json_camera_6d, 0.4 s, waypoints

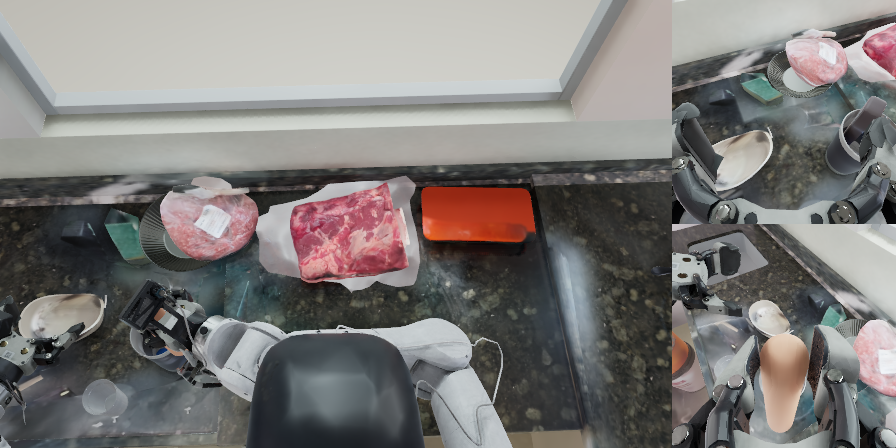R -322 133 935, -85 -29 43, 46 -79 39, 41. L -507 155 1007, 29 -70 65, 95 27 -13, 120. Camera 1262, 0 -44 -90
{"right": {"position": [-0.322, 0.133, 0.935], "rotation": [-0.232, -0.538, -0.811, 0.464, -0.793, 0.394], "gripper": 0.041}, "left": {"position": [-0.507, 0.155, 1.007], "rotation": [0.089, -0.659, -0.747, 0.953, 0.275, -0.129], "gripper": 0.120}}

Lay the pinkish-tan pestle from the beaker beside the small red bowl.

{"right": {"position": [-0.246, 0.151, 1.013], "rotation": [-0.647, -0.450, -0.615, 0.299, -0.892, 0.339], "gripper": 0.000}, "left": {"position": [-0.507, 0.155, 1.007], "rotation": [0.089, -0.660, -0.746, 0.953, 0.274, -0.128], "gripper": 0.120}}
